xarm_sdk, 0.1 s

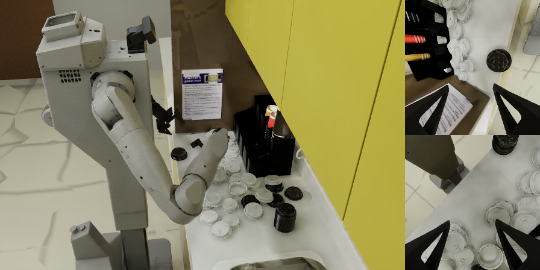R 351 -71 117, -27 27 -93, 72 70 -1, 89. L 252 206 163, 65 0 -76, -76 1 -65, 88. Camera 126 -1529 1305, 12 82 -56, 99 -15 0
right.set_servo_cartesian([350.7, -70.9, 117.0, -179.4, -22.2, 133.8])
right.set_gripper_position(840)
left.set_servo_cartesian([251.8, 205.6, 163.4, -139.4, 0.2, -90.6])
left.set_gripper_position(832)

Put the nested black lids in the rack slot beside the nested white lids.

right.set_servo_cartesian([352.9, -73.1, 118.8, -179.6, -22.6, 134.4])
right.set_gripper_position(850)
left.set_servo_cartesian([221.5, 198.0, 111.0, -145.4, 0.1, -90.7])
left.set_gripper_position(849)
